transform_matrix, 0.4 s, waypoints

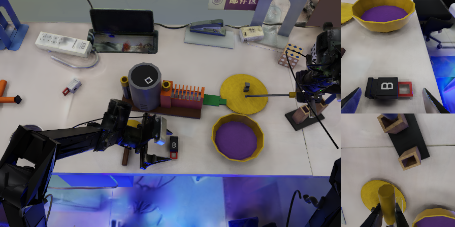R 427 -372 134, 25 -3 -97, -97 6 -25, 15. L 314 1 35, -3 -87 -49, -100 4 -1, 82. Camera -11 8 840, 47 -2 -88, -2 -100 1
right matrix: -0.068 -0.967 0.246 0.427 -0.998 0.062 -0.033 -0.372 0.017 -0.248 -0.969 0.134; gripper: 0.015
left matrix: -0.026 -0.999 -0.029 0.314 -0.485 0.038 -0.874 0.001 0.874 -0.009 -0.485 0.035; gripper: 0.082

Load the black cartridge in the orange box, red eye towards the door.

right matrix: -0.069 -0.967 0.245 0.427 -0.997 0.063 -0.033 -0.372 0.017 -0.247 -0.969 0.134; gripper: 0.000
left matrix: -0.016 -1.000 -0.013 0.316 -0.496 0.019 -0.868 -0.013 0.868 -0.008 -0.496 0.010; gripper: 0.083
